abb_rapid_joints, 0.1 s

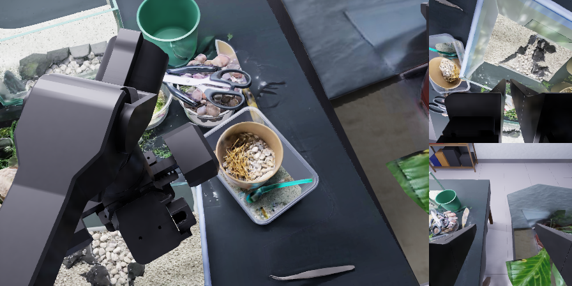R joints 1 70 73 -43 1 1, 355 -307 280, 77 0 -64, -1 -100 0, 86. L joints -34 104 99 -82 1 137, 287 115 169, 4 -6 -100, -15 99 -6, 5. Camera 90 96 718, 40 -15 -91, -35 -94 0
T_ROB_R: MoveAbsJ [1.0,69.6,73.0,-42.8,1.0,1.0], vmax, fine, tool0;
T_ROB_R: g_MoveTo 85.9;
T_ROB_L: MoveAbsJ [-33.8,103.7,99.2,-81.9,1.4,137.5], vmax, fine, tool0;
T_ROB_L: g_MoveTo 5.3;

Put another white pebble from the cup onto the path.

T_ROB_R: g_MoveTo 86.0;
T_ROB_L: MoveAbsJ [-32.2,102.4,95.4,-80.4,1.8,144.9], vmax, fine, tool0;
T_ROB_L: g_MoveTo 2.8;
